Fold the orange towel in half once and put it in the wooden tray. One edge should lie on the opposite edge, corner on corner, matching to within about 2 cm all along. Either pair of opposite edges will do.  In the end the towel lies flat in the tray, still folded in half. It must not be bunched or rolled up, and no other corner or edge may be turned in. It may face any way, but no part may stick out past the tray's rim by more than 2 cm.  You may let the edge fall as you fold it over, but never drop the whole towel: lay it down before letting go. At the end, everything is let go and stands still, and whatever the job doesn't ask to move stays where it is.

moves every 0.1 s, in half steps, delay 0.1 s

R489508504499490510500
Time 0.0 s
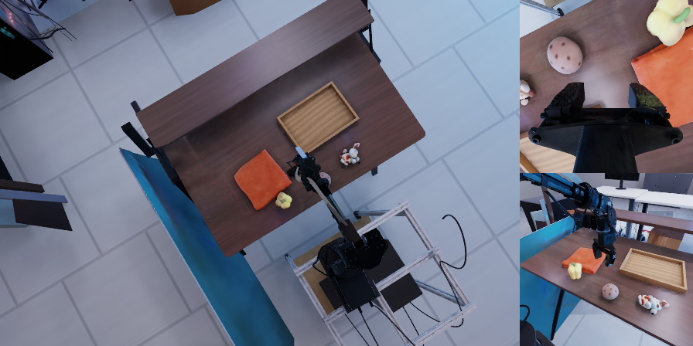C583 R531776283509599494401508485049

R480512517501480521500
R475518520498478524500
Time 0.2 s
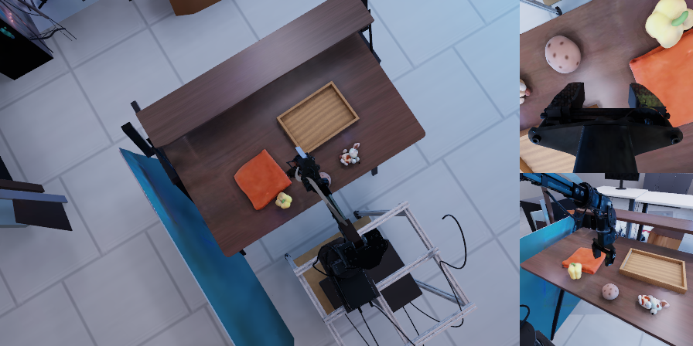C583 R531776282508599494402507482049

R475520520498478524500
R477522523498480524500
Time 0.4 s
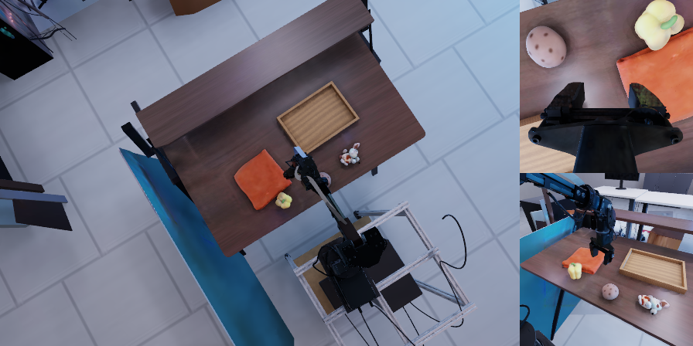C583 R526778282498600492405495470049

R479518527498482524500
R479518527497482523500
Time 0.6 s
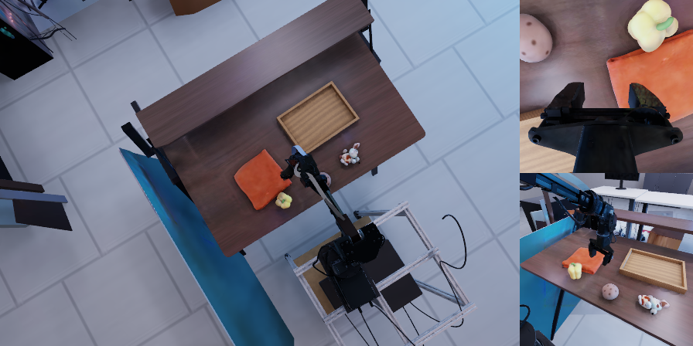C583 R523781283490599488408486462049

R479518527495482522500
R490510522499490514500
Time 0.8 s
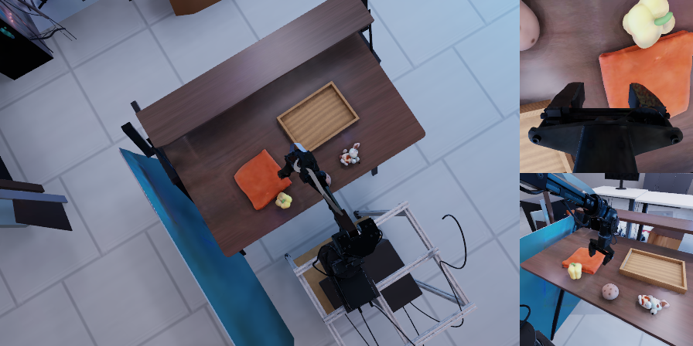C583 R520783284483597485413478456049

R494510520500492512500
R491510520497490514500
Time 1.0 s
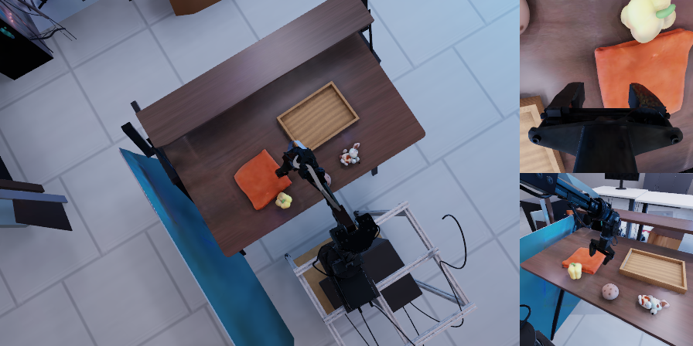C583 R518784285479596482416473453049

R492512521497490514500
R499506517498494508500
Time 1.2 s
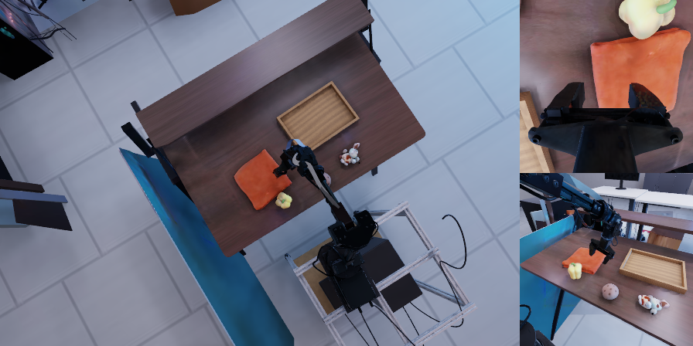C583 R516785285476595480419469450049

R500504516499496505500
R497504518498494508500
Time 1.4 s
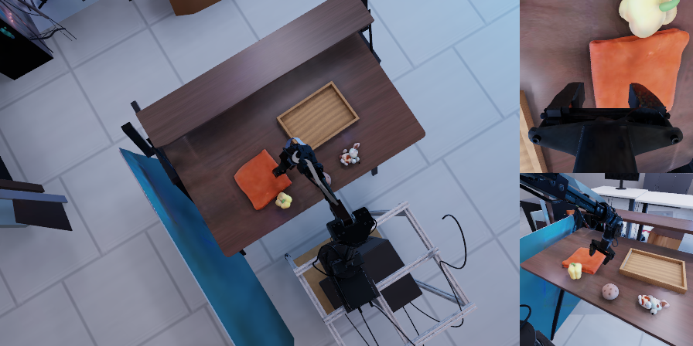C583 R515786286474594477422465448049

R494506518499494510500
R494506518499494510500
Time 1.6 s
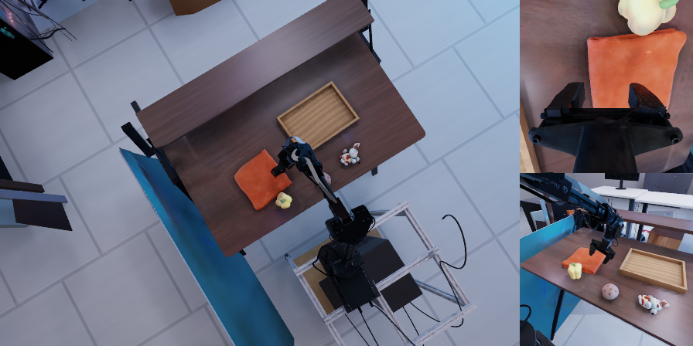C583 R514786286472592475425462446049

R496506516498492508500
R503504517499496505500
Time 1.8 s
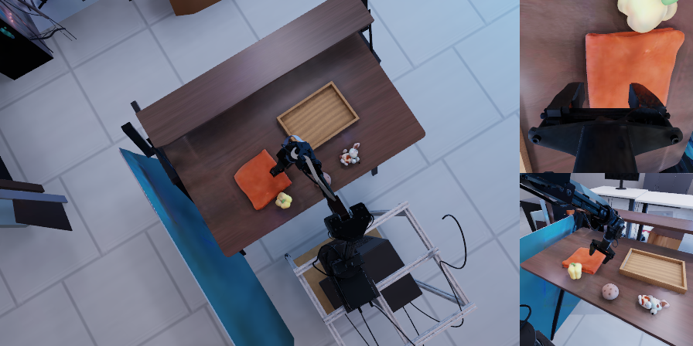C583 R513787287470592473427460445049

R507502515
R508498514
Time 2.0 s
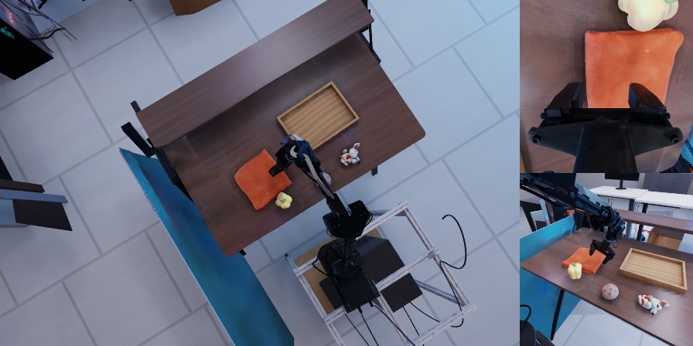C583 R512788287469590470429458444049

R506496513
R507498515
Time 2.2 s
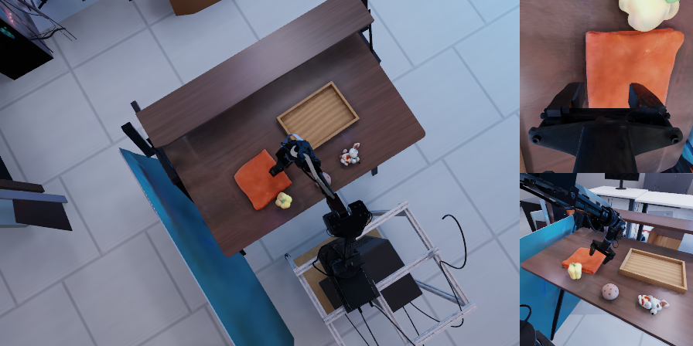C583 R512788287469590470429457444049

R506496513
R506496513
R506496513
R507496515
R507496515
R505500509
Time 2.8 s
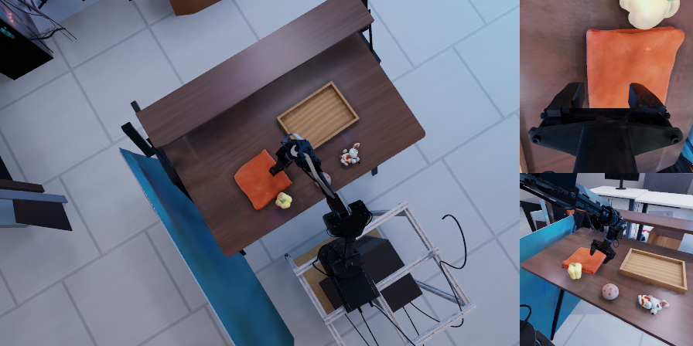C583 R512787288469591471429458444049

R505500509
R505500509
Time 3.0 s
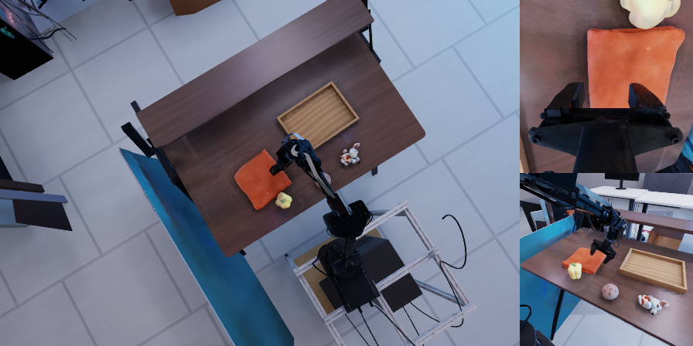C583 R512787288469591471429458444049

R504500507
R504500507
R504498507
R504498507
R504500507
R504500507
R504500507
R504500507
R504498507
R502498508
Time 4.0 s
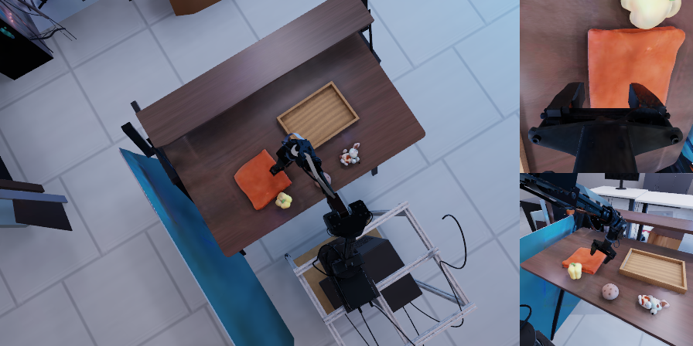C583 R513787288469590471429458444049

R503500505
R503500505
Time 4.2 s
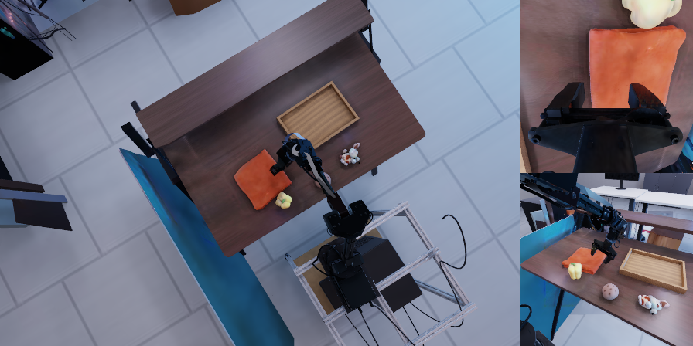C583 R513787288469591471429458444049

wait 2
R499506503
R497512502503502501500
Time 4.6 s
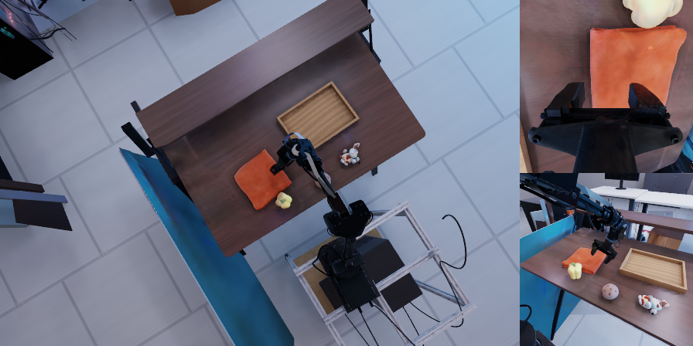C583 R513787288468591471429458444049

R497512499
R497512499
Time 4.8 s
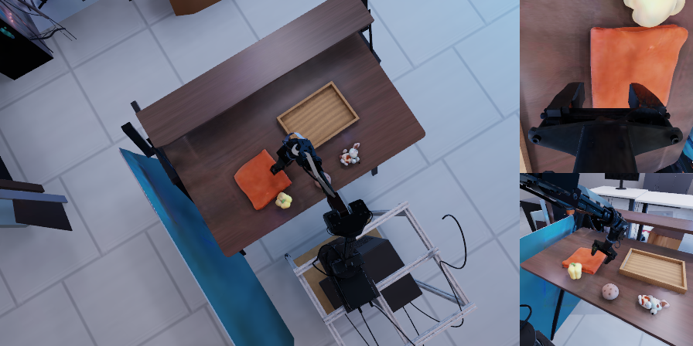C583 R513788289468591472429458444049

R497516499
R499516498
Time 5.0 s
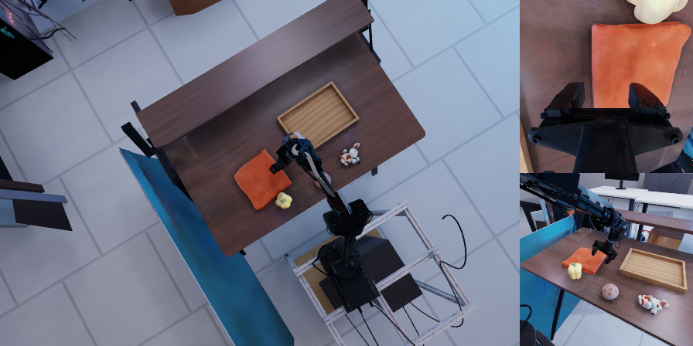C583 R513789289468591473429458444049

R500516496
R500518496
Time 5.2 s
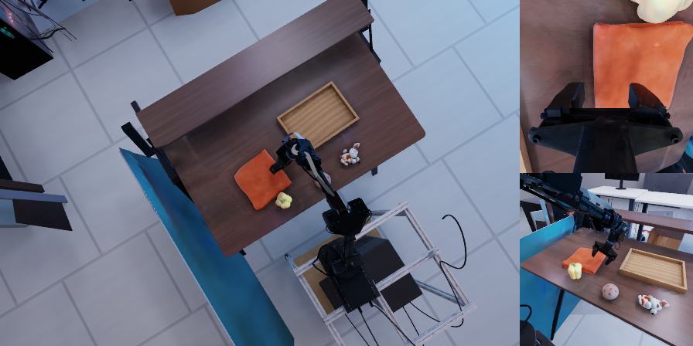C583 R513790289468591473429458444049

R499516498
R499516498
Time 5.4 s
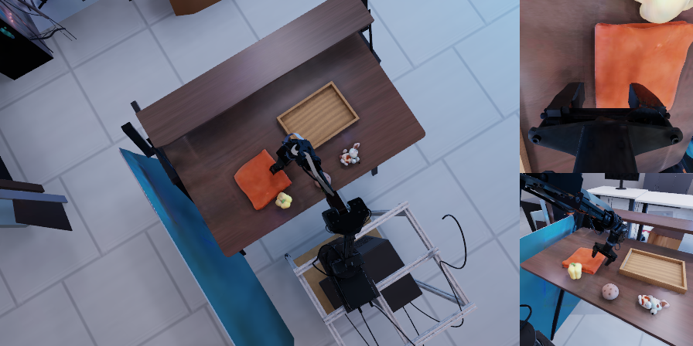C583 R513791289467591473429458444049

R498516497
R501514497
